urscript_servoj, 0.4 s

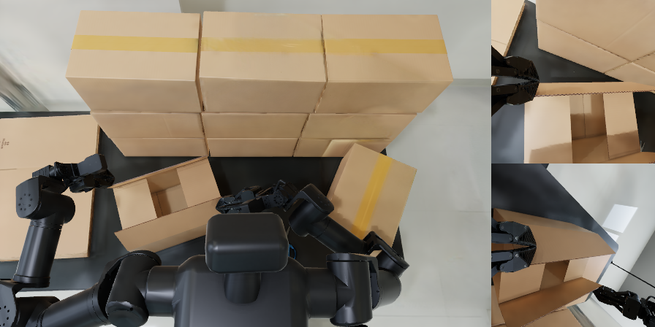R joints -10 -37 43 -131 16 18 58, 268 73 288, -2 80 -60, 86 31 40, 0. L joints 30 58 34 -117 -4 24 -77, 360 439 298, 27 -31 -91, -93 -33 -16, 0. Camera -10 5 1444, 35 -2 -94, 0 -100 2
servoj([-0.1669, -0.6508, 0.7534, -2.2858, 0.2812, 0.3152, 1.0152]) # right
rq_move(255) # right
servoj([0.5230, 1.0189, 0.5889, -2.0393, -0.0707, 0.4193, -1.3457]) # left
rq_move(255) # left

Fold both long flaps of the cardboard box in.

servoj([-0.2208, -0.6003, 0.7731, -2.1914, 0.2829, 0.2858, 1.0225]) # right
servoj([0.6047, 0.9460, 0.6372, -2.1168, -0.1121, 0.4205, -1.3484]) # left
